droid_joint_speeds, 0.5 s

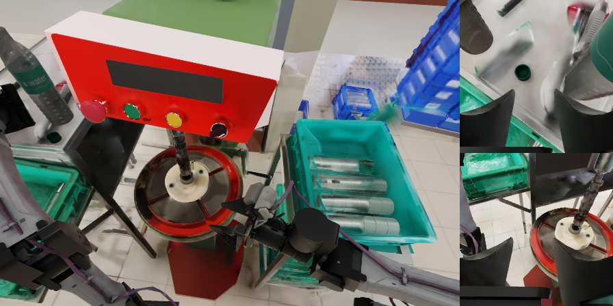R joints 67 71 56 14 1 0, 172 83 319, 41 91 -1, 91 -41 0, 55. L joints 43 105 128 -47 11 6, 383 626 394, 79 48 -39, 51 -86 -2, 56. Camera -48 70 805, 64 -1 -77, 2 -100 3

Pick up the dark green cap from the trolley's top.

[0.00, 0.00, 0.00, 0.00, 0.00, 0.00, 0.35, -0.02, 0.11, 0.01, 0.16, -0.08, -0.04, 0.36]
